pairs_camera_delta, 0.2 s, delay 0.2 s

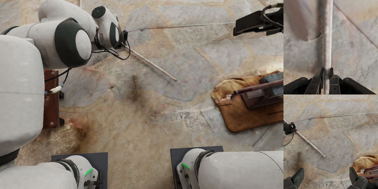R 289 -166 407, -6 -13 99, 100 -3 6, 89. L -117 -328 1017, 21 10 97, 59 -81 -4, 14. Camera 861, 3 -36 -93

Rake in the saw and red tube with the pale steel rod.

L: position x=-91 y=-43 z=+11 rotation rx=+4.9 ry=+5.0 rz=+0.2 grip=-14
